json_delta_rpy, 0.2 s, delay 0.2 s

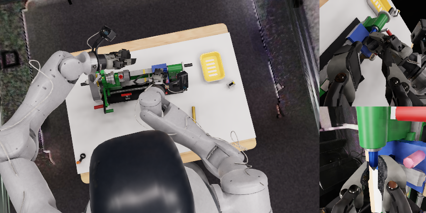R 478 -124 125, 67 -30 -67, -70 4 -72, 11. L 516 -15 240, 8 -85 -52, -61 -45 65, 24. Camera 155 -49 1361, 14 -3 -99, -20 -98 0

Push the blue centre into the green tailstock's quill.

{"right": {"position": {"x": 0.2, "y": 0.4, "z": 0.2}, "rotation": {"roll": -0.2, "pitch": 0.1, "yaw": 0.2}, "grip": 0.19}}
